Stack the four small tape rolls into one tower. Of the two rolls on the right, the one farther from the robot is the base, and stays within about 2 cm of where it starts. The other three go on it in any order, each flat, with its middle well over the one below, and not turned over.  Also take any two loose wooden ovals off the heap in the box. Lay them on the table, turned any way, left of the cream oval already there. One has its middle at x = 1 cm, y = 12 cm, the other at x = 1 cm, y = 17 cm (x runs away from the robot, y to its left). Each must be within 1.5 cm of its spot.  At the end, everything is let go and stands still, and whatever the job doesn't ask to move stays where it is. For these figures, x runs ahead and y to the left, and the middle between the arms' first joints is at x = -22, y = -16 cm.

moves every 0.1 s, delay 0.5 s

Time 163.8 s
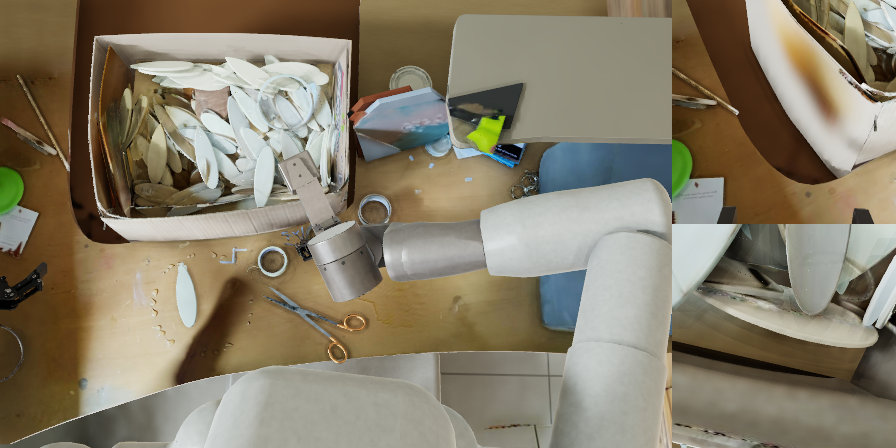C577 R494768310487594532592500540051e577677292 L388736297533558574591501459071e405696174

R500479497
R500473495
R499476497
R500483498
R501491499
R500497500
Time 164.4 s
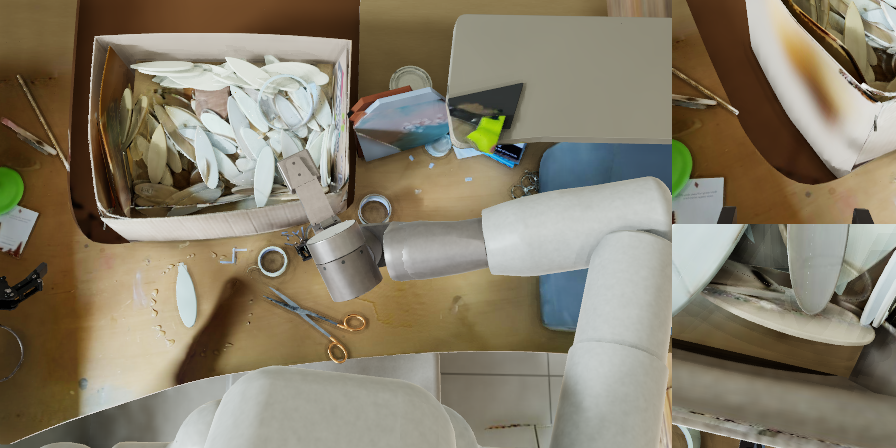C577 R494764309487594531592499540051e578675292 L388736297533558574591501459071e405696174

hold
hold
R509499496500498500490
R517498491500497500490
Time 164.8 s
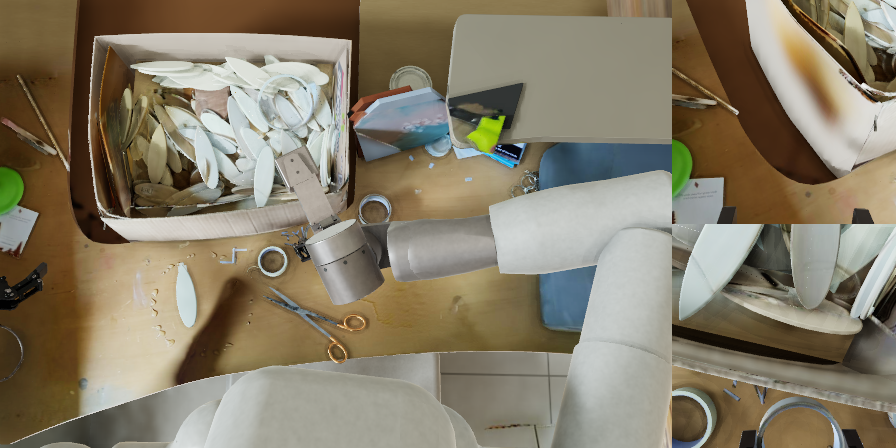C577 R494757308486594531592500540051e579672292 L388736297533558574591501459071e405696174

R527498497500495500490
R533498504500492500490
R534498508500494500490
R526499515500496500490
R519500521500497500490
